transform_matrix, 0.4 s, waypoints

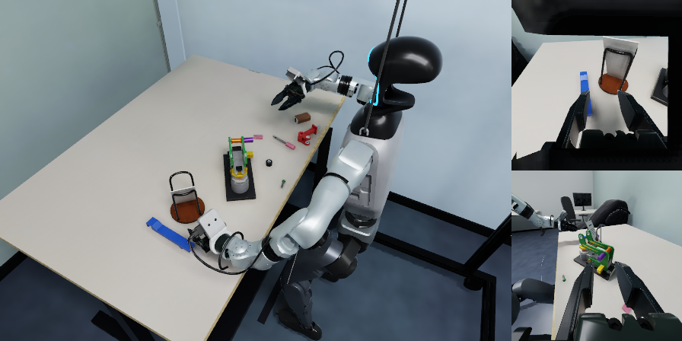R 313 -107 184, 29 94 -17, 96 -30 0, 30. L 296 347 92, 94 -22 -28, -22 -97 2, 44. Camera -94 711 843, 35 -59 -73, -86 -52 1
right matrix: 0.047 0.955 0.293 0.313 0.161 -0.296 0.941 -0.107 0.986 0.003 -0.168 0.184; gripper: 0.030
left matrix: 0.273 -0.222 0.936 0.296 -0.043 -0.975 -0.218 0.347 0.961 0.020 -0.276 0.092; gripper: 0.044

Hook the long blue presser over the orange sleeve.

right matrix: 0.046 0.955 0.292 0.313 0.161 -0.296 0.942 -0.107 0.986 0.003 -0.167 0.185
left matrix: 0.307 -0.090 0.947 0.280 -0.024 -0.996 -0.087 0.372 0.951 0.004 -0.308 0.056; gripper: 0.045
